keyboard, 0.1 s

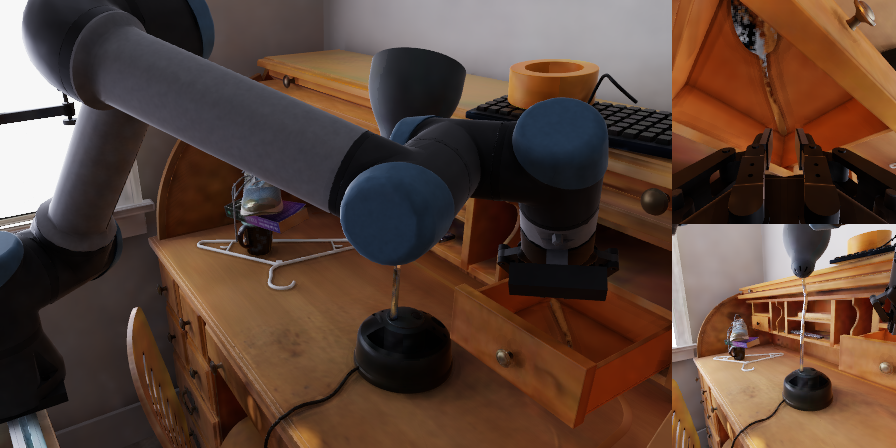R 277 358 612, 29 81 51, -93 12 34, 22. Camera 622, 0 41 91, 100 0 0

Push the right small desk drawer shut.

> a9 r6 s4 e3 x1
